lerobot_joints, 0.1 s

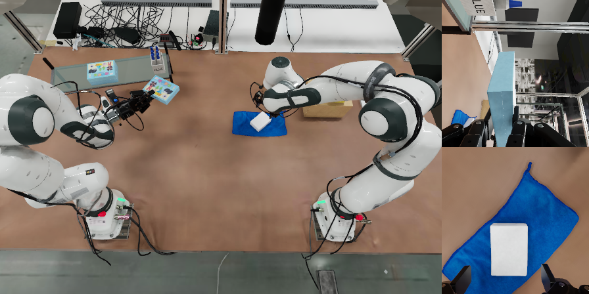R joints 22 16 12 -126 -6 141 85, 458 -215 113, -1 -1 -100, -72 -69 1, 88. L joints 19 -5 -19 -165 -125 101 71, 451 322 258, 60 -80 0, 4 2 100, 26. Camera -204 25 1159, 40 -2 -91, 1 -100 2
{"right_j1.pos": 22.2, "right_j2.pos": 15.6, "right_j3.pos": 11.6, "right_j4.pos": -125.6, "right_j5.pos": -6.0, "right_j6.pos": 141.3, "right_j7.pos": 84.6, "right_grip.pos": 99, "left_j1.pos": 18.7, "left_j2.pos": -4.9, "left_j3.pos": -18.7, "left_j4.pos": -164.6, "left_j5.pos": -125.0, "left_j6.pos": 100.7, "left_j7.pos": 71.4, "left_grip.pos": 30}

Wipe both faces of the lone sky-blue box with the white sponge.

{"right_j1.pos": 22.2, "right_j2.pos": 15.7, "right_j3.pos": 11.7, "right_j4.pos": -125.5, "right_j5.pos": -6.2, "right_j6.pos": 141.1, "right_j7.pos": 84.8, "right_grip.pos": 99, "left_j1.pos": 15.8, "left_j2.pos": -7.0, "left_j3.pos": -21.4, "left_j4.pos": -165.5, "left_j5.pos": -126.4, "left_j6.pos": 100.7, "left_j7.pos": 72.6, "left_grip.pos": 0}
